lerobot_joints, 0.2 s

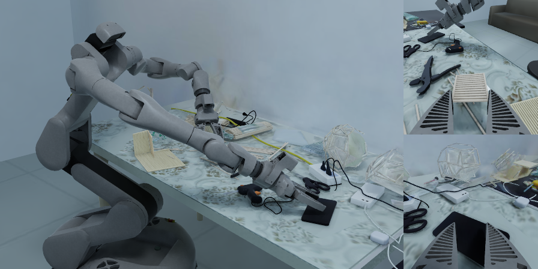R joints 34 -33 -116 -55 101 -3 4, 855 -152 39, 78 36 -51, 42 -91 0, 63. L joints 88 68 -33 -142 -55 45 -30, 391 120 77, 39 -67 -64, -86 -51 0, 79. Camera 970 -1610 792, -32 88 -34, 94 34 0
{"right_j1.pos": 33.9, "right_j2.pos": -32.9, "right_j3.pos": -116.5, "right_j4.pos": -55.1, "right_j5.pos": 101.3, "right_j6.pos": -3.5, "right_j7.pos": 4.1, "right_grip.pos": 52, "left_j1.pos": 87.5, "left_j2.pos": 68.4, "left_j3.pos": -32.6, "left_j4.pos": -142.0, "left_j5.pos": -55.1, "left_j6.pos": 45.3, "left_j7.pos": -30.1, "left_grip.pos": 65}

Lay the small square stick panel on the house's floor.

{"right_j1.pos": 33.9, "right_j2.pos": -32.9, "right_j3.pos": -116.5, "right_j4.pos": -55.1, "right_j5.pos": 101.3, "right_j6.pos": -3.5, "right_j7.pos": 4.1, "right_grip.pos": 53, "left_j1.pos": 87.5, "left_j2.pos": 72.7, "left_j3.pos": -31.4, "left_j4.pos": -139.7, "left_j5.pos": -51.6, "left_j6.pos": 38.9, "left_j7.pos": -39.1, "left_grip.pos": 57}
